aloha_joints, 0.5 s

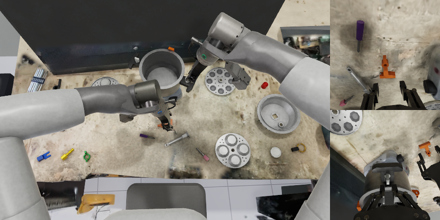R joints 122 21 -129 -74 -96 -50 -44, 510 -82 171, 11 23 -97, -91 41 0, 14. L joints -112 17 125 -93 95 -43 24, 398 -14 45, 2 -26 -97, 99 10 -1, 42. Camera 146 0 849, 34 0 -94, 0 -100 0
[-1.950, 0.298, 2.186, -1.620, 1.655, -0.756, 0.427, 0.58, 2.132, 0.371, -2.244, -1.300, -1.669, -0.870, -0.761, 0.19]

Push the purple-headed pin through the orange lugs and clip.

[-1.922, 0.374, 2.123, -1.717, 1.134, -0.882, -0.101, 0.31, 2.133, 0.371, -2.244, -1.300, -1.669, -0.870, -0.761, 0.19]
